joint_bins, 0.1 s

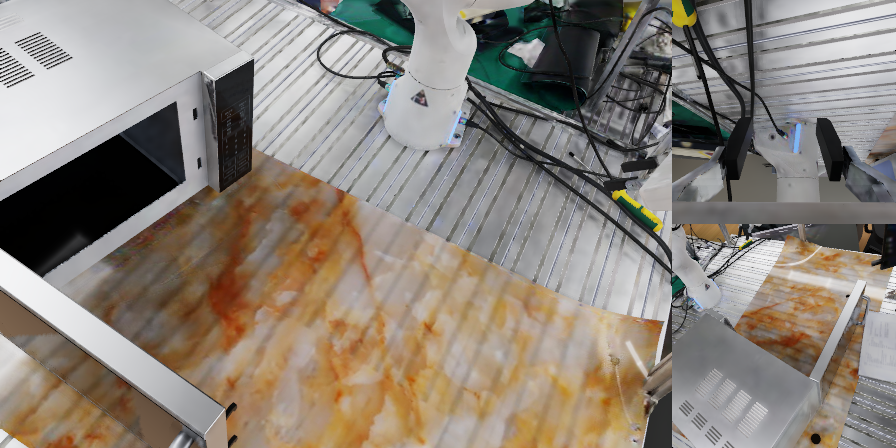R joints 40 16 41 -127 -6 99 54, 50 368 137, -17 -62 -77, 97 -24 -3, 54. Camera 890 200 784, -57 -22 -79, -50 86 13

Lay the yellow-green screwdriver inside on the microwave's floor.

131 134 127 134 128 126 131 174
